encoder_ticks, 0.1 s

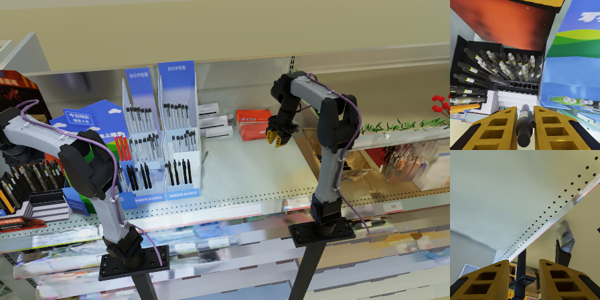R joints 10 100 93 -88 -17 66, 282 -213 314, -14 28 -95, -84 -54 -4, 22. L joints 57 89 93 -66 24 44, 254 574 391, 56 13 -82, 14 -99 -5, 10. Camera -507 117 1004, 74 -13 -66, -18 -98 0
2157,3186,3103,1045,1853,2796,22,2695,3065,3101,1294,2318,2544,10

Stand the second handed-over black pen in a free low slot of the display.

2157,3186,3103,1045,1853,2796,22,2717,3106,3077,1308,2370,2594,0
